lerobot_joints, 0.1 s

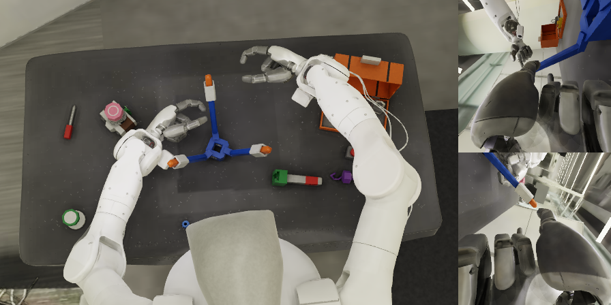R joints 99 -25 -42 50 -4 18 16, 619 -71 214, -16 92 -35, -90 2 44, 55, tips -54 -65 199, -50 -129 198, -23 -77 97, -4 -81 91, 15 -88 82. L joints 40 -27 44 61 -50 20 -3, 548 52 101, -1 -100 -4, 82 2 -58, 33, tips -46 76 198, -43 118 197, -21 75 100, -1 76 94, 18 83 84. Camera 75 26 1538, 24 -2 -97, -10 -100 0
{"right_j1.pos": 98.7, "right_j2.pos": -24.8, "right_j3.pos": -42.3, "right_j4.pos": 49.6, "right_j5.pos": -4.2, "right_j6.pos": 18.0, "right_j7.pos": 16.2, "right_grip.pos": 57, "right_thumb_x.pos": -54.4, "right_thumb_y.pos": -64.8, "right_thumb_z.pos": 198.6, "right_index_x.pos": -50.4, "right_index_y.pos": -128.5, "right_index_z.pos": 197.6, "right_middle_x.pos": -23.1, "right_middle_y.pos": -77.5, "right_middle_z.pos": 96.9, "right_ring_x.pos": -3.6, "right_ring_y.pos": -80.6, "right_ring_z.pos": 90.8, "right_little_x.pos": 15.4, "right_little_y.pos": -87.6, "right_little_z.pos": 81.9, "left_j1.pos": 40.4, "left_j2.pos": -26.6, "left_j3.pos": 43.6, "left_j4.pos": 61.1, "left_j5.pos": -49.9, "left_j6.pos": 20.0, "left_j7.pos": -3.2, "left_grip.pos": 34, "left_thumb_x.pos": -45.6, "left_thumb_y.pos": 76.3, "left_thumb_z.pos": 197.7, "left_index_x.pos": -43.4, "left_index_y.pos": 118.3, "left_index_z.pos": 197.0, "left_middle_x.pos": -20.5, "left_middle_y.pos": 75.3, "left_middle_z.pos": 100.5, "left_ring_x.pos": -1.0, "left_ring_y.pos": 76.0, "left_ring_z.pos": 94.4, "left_little_x.pos": 18.2, "left_little_y.pos": 82.8, "left_little_z.pos": 84.4}

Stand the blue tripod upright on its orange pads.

{"right_j1.pos": 99.2, "right_j2.pos": -25.7, "right_j3.pos": -42.9, "right_j4.pos": 49.5, "right_j5.pos": -4.7, "right_j6.pos": 18.8, "right_j7.pos": 15.8, "right_grip.pos": 60, "right_thumb_x.pos": -54.3, "right_thumb_y.pos": -65.1, "right_thumb_z.pos": 198.6, "right_index_x.pos": -50.2, "right_index_y.pos": -128.2, "right_index_z.pos": 197.5, "right_middle_x.pos": -23.1, "right_middle_y.pos": -77.5, "right_middle_z.pos": 96.9, "right_ring_x.pos": -3.6, "right_ring_y.pos": -80.6, "right_ring_z.pos": 90.8, "right_little_x.pos": 15.4, "right_little_y.pos": -87.6, "right_little_z.pos": 81.9, "left_j1.pos": 40.2, "left_j2.pos": -25.8, "left_j3.pos": 43.2, "left_j4.pos": 60.4, "left_j5.pos": -51.3, "left_j6.pos": 19.2, "left_j7.pos": -0.9, "left_grip.pos": 36, "left_thumb_x.pos": -45.5, "left_thumb_y.pos": 76.5, "left_thumb_z.pos": 197.7, "left_index_x.pos": -43.3, "left_index_y.pos": 117.9, "left_index_z.pos": 196.9, "left_middle_x.pos": -20.6, "left_middle_y.pos": 75.3, "left_middle_z.pos": 100.4, "left_ring_x.pos": -1.0, "left_ring_y.pos": 76.1, "left_ring_z.pos": 94.3, "left_little_x.pos": 18.2, "left_little_y.pos": 82.8, "left_little_z.pos": 84.4}
